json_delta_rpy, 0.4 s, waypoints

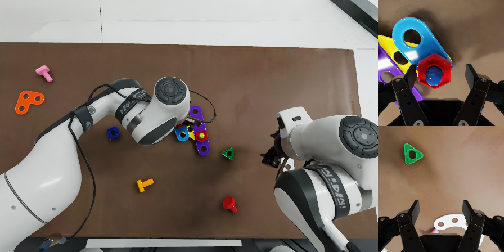R 489 -273 132, 0 0 -100, 87 -50 0, 74. L 592 45 31, -2 0 -100, 30 95 0, 74. Camera 459 14 760, 15 -2 -99, 0 -100 2

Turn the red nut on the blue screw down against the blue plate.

{"right": {"position": {"x": -0.1, "y": -0.1, "z": 0.0}}, "left": {"position": {"x": -1.2, "y": -3.6, "z": 8.1}, "rotation": {"roll": -0.2, "pitch": -0.8, "yaw": 0.1}, "grip": 0.84}}
